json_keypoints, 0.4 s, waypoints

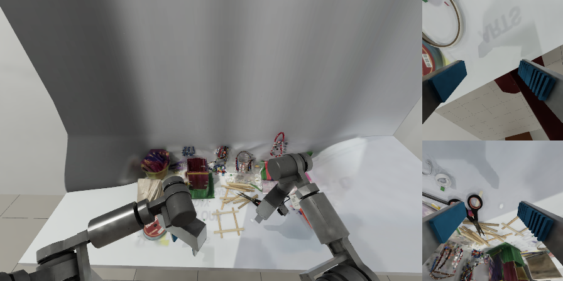R 459 -190 71, 13 13 -98, -71 70 0, 74. L 349 90 59, 0 0 -100, -52 -85 0, 74. Base. Camera 57 2 733, 77 1 -63, 1 -100 0
{"right": {"points": [443.3, -205.1, 189.5, 492.6, -222.9, 71.7, 425.9, -156.7, 71.3]}, "left": {"points": [349.2, 90.2, 179.4, 324.6, 49.7, 59.5, 373.6, 129.9, 59.2]}, "base": [0.0, 0.0, 0.000]}

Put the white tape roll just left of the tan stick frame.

{"right": {"points": [443.4, -205.3, 189.4, 492.8, -223.2, 71.7, 426.1, -157.0, 71.2]}, "left": {"points": [349.4, 90.1, 179.5, 324.7, 49.6, 59.6, 373.8, 129.8, 59.3]}, "base": [20.4, 0.0, 0.000]}
